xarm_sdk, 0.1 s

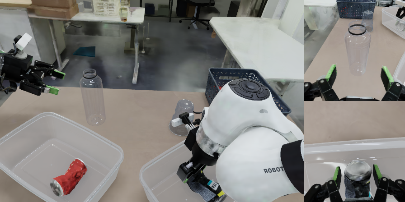R 279 -135 34, 15 10 -98, 58 -82 0, 65. L 515 288 170, 8 -91 -41, -100 -9 1, 83. Camera -83 20 573, 79 -5 -61, -1 -100 6
right.set_servo_cartesian([279.2, -134.9, 33.9, 179.8, -10.6, 35.2])
right.set_gripper_position(660)
left.set_servo_cartesian([515.3, 288.0, 169.6, 179.2, -66.0, -84.1])
left.set_gripper_position(845)

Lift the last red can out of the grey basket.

right.set_servo_cartesian([277.0, -135.9, 93.9, 179.8, -10.4, 35.2])
right.set_gripper_position(652)
left.set_servo_cartesian([515.5, 288.0, 169.7, 179.2, -66.0, -84.1])
left.set_gripper_position(847)
